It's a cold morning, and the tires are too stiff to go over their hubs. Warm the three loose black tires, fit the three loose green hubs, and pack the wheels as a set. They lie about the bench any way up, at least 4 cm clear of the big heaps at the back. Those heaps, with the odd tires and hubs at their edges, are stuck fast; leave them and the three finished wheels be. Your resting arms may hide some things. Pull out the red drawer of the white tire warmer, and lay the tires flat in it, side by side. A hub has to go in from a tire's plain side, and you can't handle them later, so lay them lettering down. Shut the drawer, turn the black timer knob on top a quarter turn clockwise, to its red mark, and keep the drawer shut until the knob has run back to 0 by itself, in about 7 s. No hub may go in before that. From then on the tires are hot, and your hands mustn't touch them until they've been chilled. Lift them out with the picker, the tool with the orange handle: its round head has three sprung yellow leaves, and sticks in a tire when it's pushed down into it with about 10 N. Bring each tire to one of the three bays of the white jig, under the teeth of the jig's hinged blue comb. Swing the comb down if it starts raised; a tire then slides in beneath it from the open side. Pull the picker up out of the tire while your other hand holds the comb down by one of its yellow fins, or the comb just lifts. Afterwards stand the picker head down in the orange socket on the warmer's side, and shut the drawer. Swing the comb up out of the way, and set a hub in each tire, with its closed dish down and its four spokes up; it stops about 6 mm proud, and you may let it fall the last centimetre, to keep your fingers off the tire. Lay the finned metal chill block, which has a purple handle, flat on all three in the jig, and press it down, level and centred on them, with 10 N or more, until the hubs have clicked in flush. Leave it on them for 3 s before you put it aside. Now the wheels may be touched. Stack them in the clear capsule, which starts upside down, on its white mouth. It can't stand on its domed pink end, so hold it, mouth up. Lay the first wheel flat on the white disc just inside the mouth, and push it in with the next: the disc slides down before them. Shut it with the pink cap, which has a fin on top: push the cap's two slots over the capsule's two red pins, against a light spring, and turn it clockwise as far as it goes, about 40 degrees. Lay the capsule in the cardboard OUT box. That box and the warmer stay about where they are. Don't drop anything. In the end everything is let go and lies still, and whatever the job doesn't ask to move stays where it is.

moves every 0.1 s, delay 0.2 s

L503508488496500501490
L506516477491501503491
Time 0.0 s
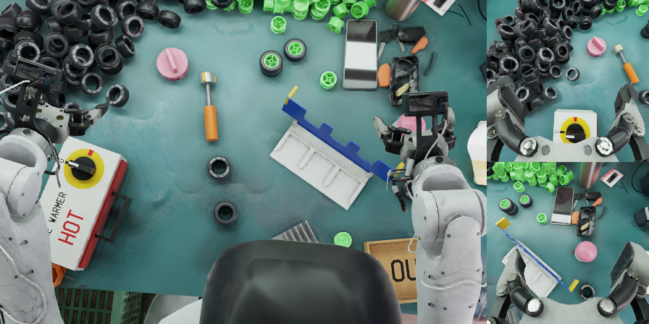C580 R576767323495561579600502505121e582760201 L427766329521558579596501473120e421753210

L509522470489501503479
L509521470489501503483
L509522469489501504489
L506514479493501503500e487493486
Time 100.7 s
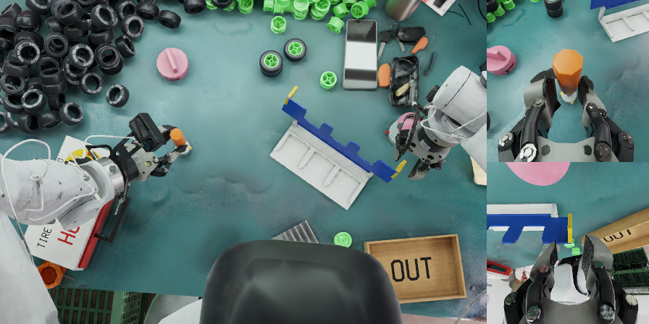C580 R580793302482595474580499440034e619698254 L470801313572542555561501420025e409692276

R505499502e483468514
R505499502e481470514
R505499501e478472514
R505499501e480477511
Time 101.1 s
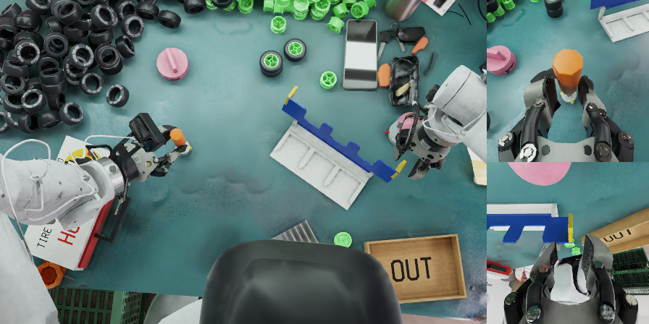C580 R580793302482595474580499440034e615687259 L470801313572542555561501420025e409692276

R504499501
R503499500
hold
hold
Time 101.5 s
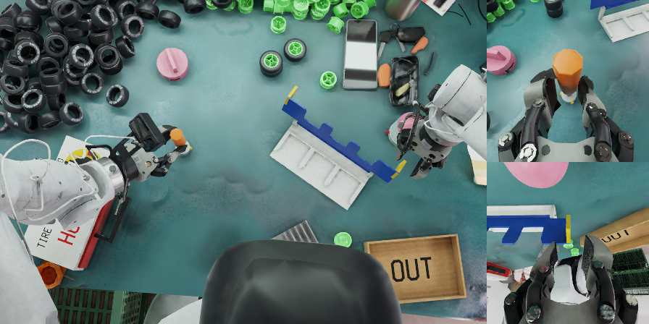C580 R581793302484595474580498441034e608678264 L470801313572542555561501420025e409692276

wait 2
L500500500501500499531
L500500500501500499531
L500501500500500500527
L500500500500500500508
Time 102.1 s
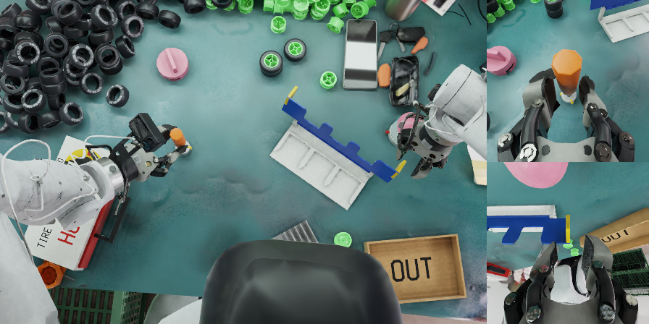C580 R581793302484595474580498441034e608678264 L470801313572542555561501420028e409693276

hold
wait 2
L492493494
L483488487
L475487481499498502500
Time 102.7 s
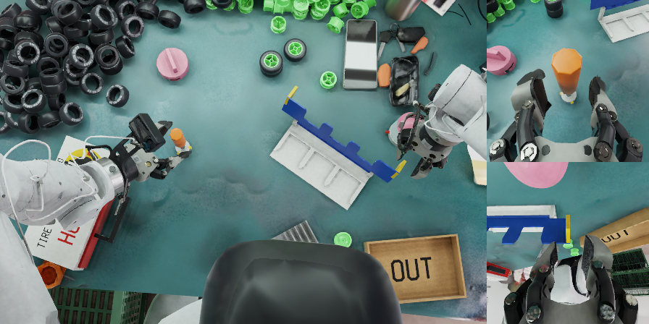C580 R581793302484595474580498441034e608678264 L470801313572542555561501420055e409693276

L473487478497497503500
L481490483497498502500
L485497486494495505500
L487502484489492508500e499478498
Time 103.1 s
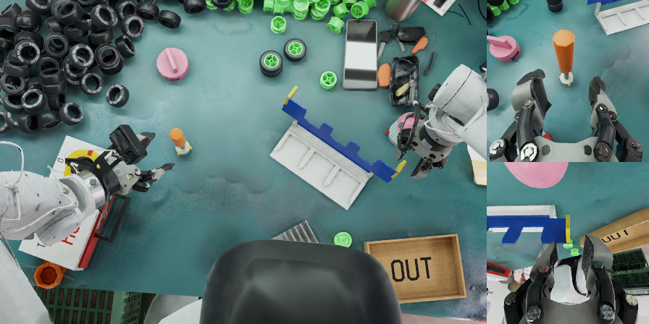C580 R581793302484595474580498441034e608678264 L462797306571544555562500421055e404686273

L487503481487491509495e500477498
L488504481488491509495
L488504480488491509494
L488504480487491509500
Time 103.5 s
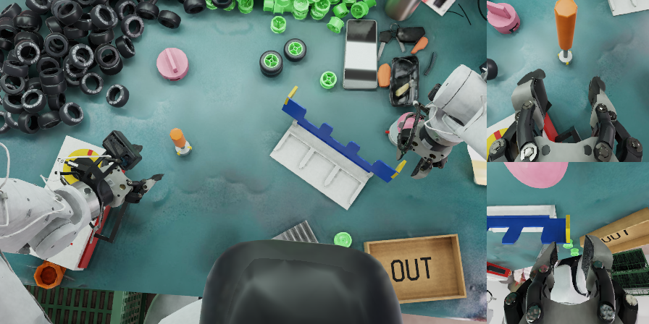C580 R581793302484595474580498441034e608678264 L456797299560558555569497428054e402678271

L488504481487491509495
Re496496502 L489504481488491509500
R498509500501500499500e494502504 L489505480488491509495
R497517500 L489505480487492509500e499490496
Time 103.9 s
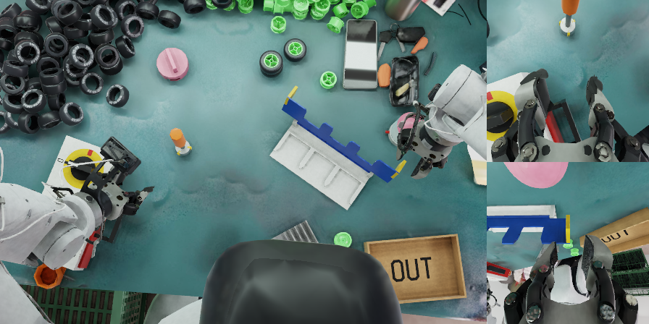C580 R581793302483595474580498440034e607678264 L450799290542576549580495441047e403671270

R496517498 L489504481487492509500e498491496
R497513499 L489503483488491508500
R498507500 L495502490494495504500
R499506499 L495502492495496504495
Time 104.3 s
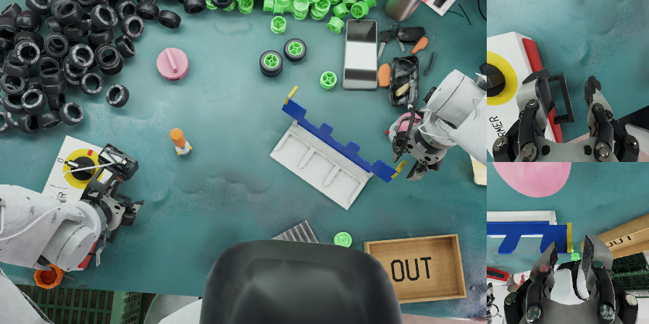C580 R580798302485596475580498440034e606680265 L445801282525589538588496452043e403667269

R499506500 L493503489492494506495
R498506499 L494503488492495506500
R498504499 L498501495496498503500
R498503500 L497501495497498503500
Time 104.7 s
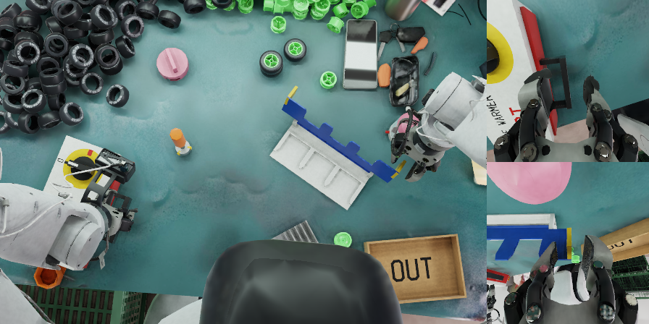C580 R580800302485596475580497440034e605682266 L442802277515594530592498460039e404666269

R499504500 L496501494496497503500
R499504500 L496501494496497503500
R499504500 L496502495496497503500
R498503500 L497502494496497503500
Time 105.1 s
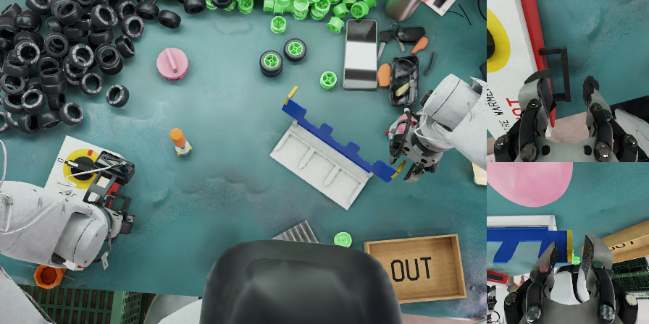C580 R580802302485596475580498440034e605683266 L441803275510596525593500463039e405665270

R498503500 L496502494496497503500
R499503500 L497502496498498502500
R499502500500500500466 L498501499
R499501500500500500466
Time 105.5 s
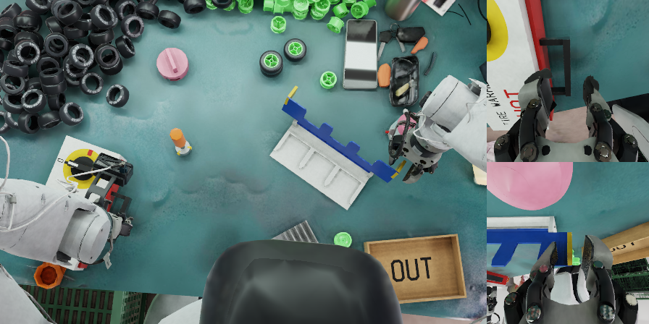C580 R580803301485596475580498440034e605684266 L440803273505598520595502468039e406665270

R499500500500500500478
R499500500500500500494
R499500500500500500494
R499500500500500500494
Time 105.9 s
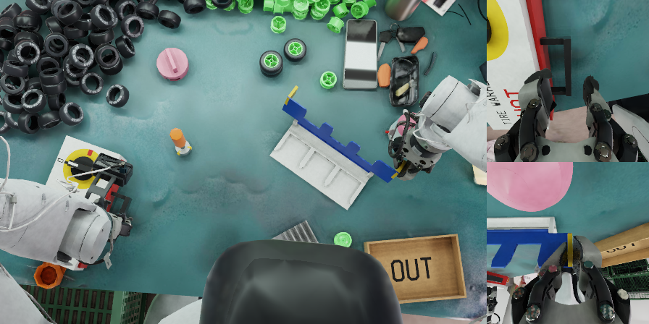C580 R580803302485596475580498440007e605684267 L439803273505598520595502468039e406665270

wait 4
R498499497506500496494
R496497495513500492494
R495496493515499490494
R494496491515499491494
R494497491515499491494
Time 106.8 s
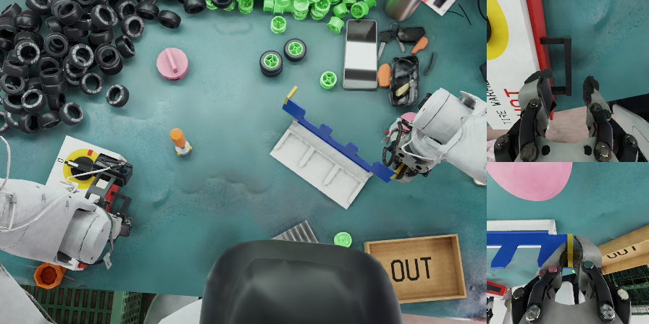C580 R579802301493599487580498440007e608681264 L439803272504598520595502468039e406665270

R494498491514499491494e501493498
R494499491514499490494e495495503
R494500490514499490494
R494501489514499490494
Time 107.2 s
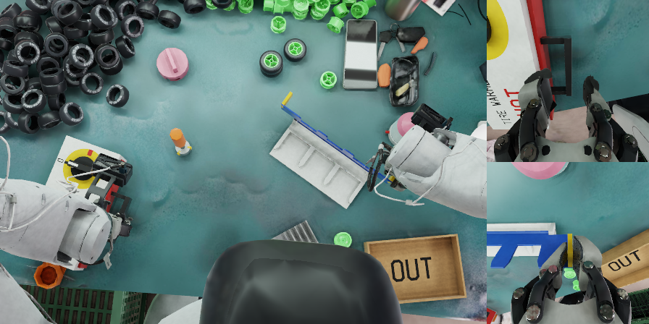C580 R577801298508599509579499439007e611679261 L439803272504598520595502468039e406665270

R493502489514499491494
R492503489514499491494
R492503489513499490494
R492504488513499490494
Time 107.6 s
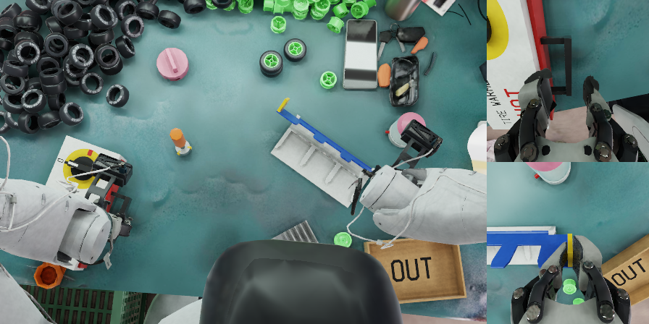C580 R576801296523593530579500439007e608682264 L439803272504598520595502468039e406665270

R492505489514499491494
R493507489514499491494
R493507489513499490494e462529516
R494508490513499490494e455528515
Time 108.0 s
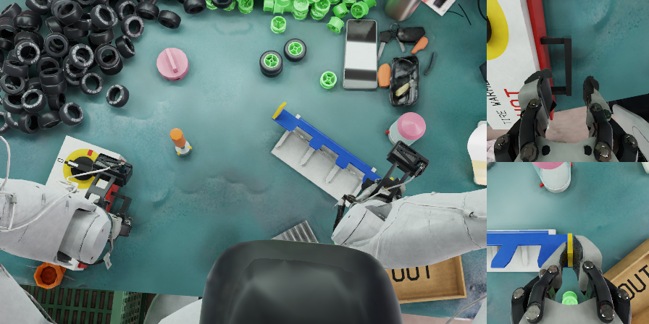C580 R573802293536580549579501439007e600691270 L439803272504598520595502468039e406665270

R494507492514499490494
R495508492514499490494
R494508494514497488494e379510498
R495505497508496492514e428510492
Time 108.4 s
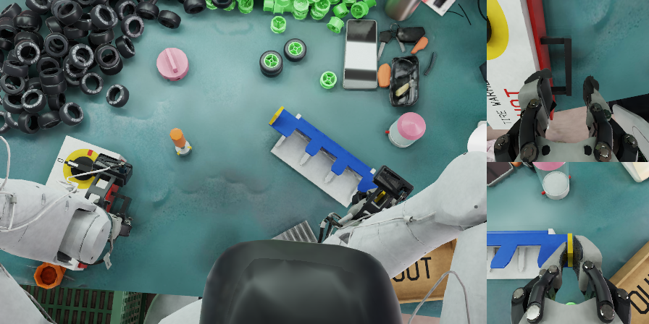C580 R572803290546565561578503438007e583699276 L439803272504598520595502468039e406665270

R496503500502497497510
R500501501500499500508
hold
hold
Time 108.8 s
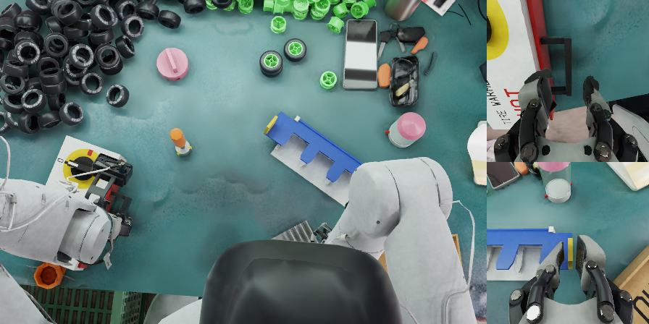C580 R570805288550552569580502440016e553702276 L439803272504598520595502468039e406665270

hold
R498506498
R497509496
R497510495
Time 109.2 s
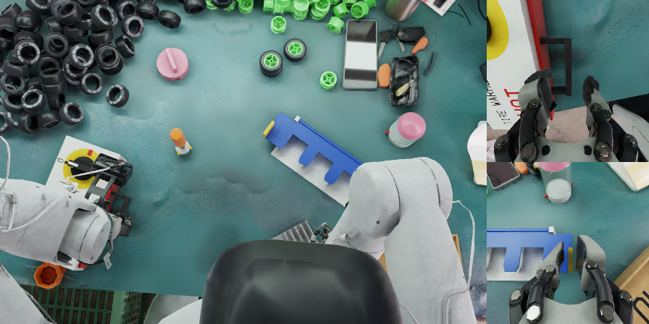C580 R570805288550552569580502440016e552702276 L439803272504598520595502468039e406665270

R497508497e487506495
R497507497e486505495
R497506498
R499506498
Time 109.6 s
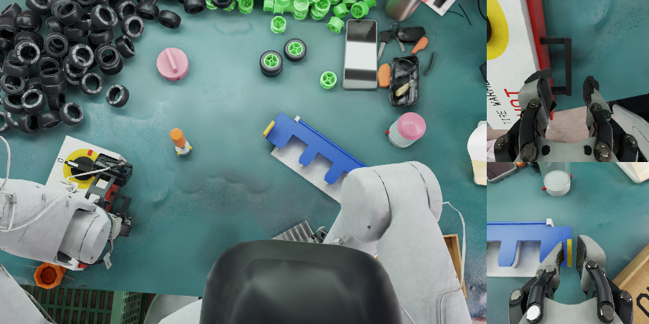C580 R570809287550552569580502440016e550705275 L439803272504598520595502468039e406665270

R499503499500501500484
R500501500500501500484
R499500500500500500493
R500500500500500500494
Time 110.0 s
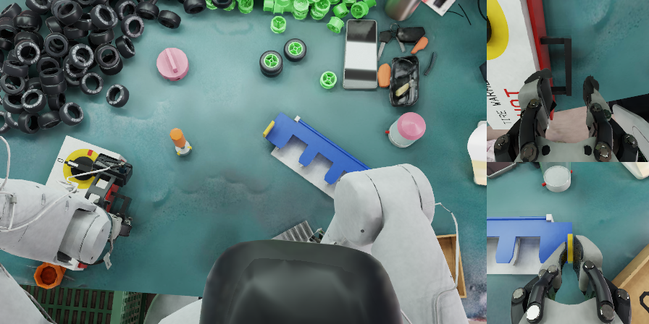C580 R569810286550552569580502440007e548707274 L439803272504598520595502468039e406665270

R500500501500500500494
R500500501500500500494
R500499501497500502494
R500497501493500504494
R500498501495500503494
hold
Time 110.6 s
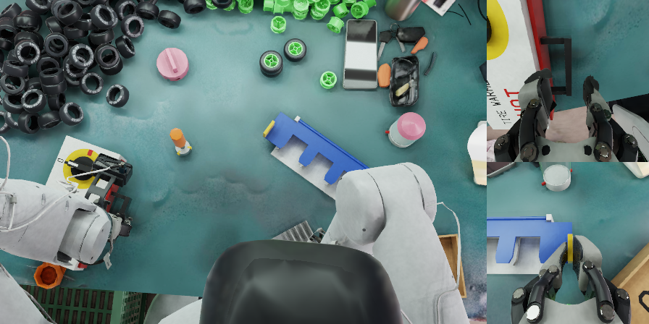C580 R569810286549555567580502440006e549705274 L439803272504598520595502468039e406665270

hold
hold
L500504500
L501508500
L501510500
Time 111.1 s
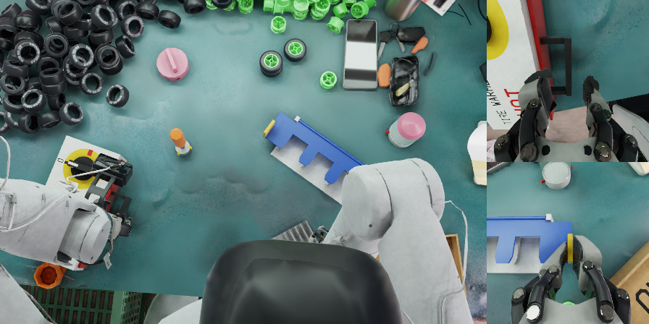C580 R569810286549557566580501440006e550702275 L439804272504598520595502468039e406666271

L501510500
L501510500
L501510500
L501510500
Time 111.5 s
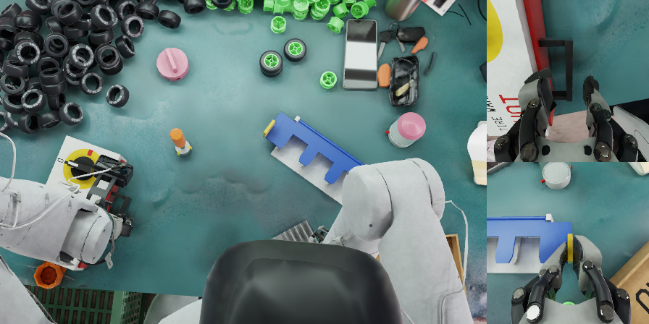C580 R569810286549558566580501440006e550702275 L439807272504598520595503468039e406669272

L501510500
L502509500
L502508500
L502508500
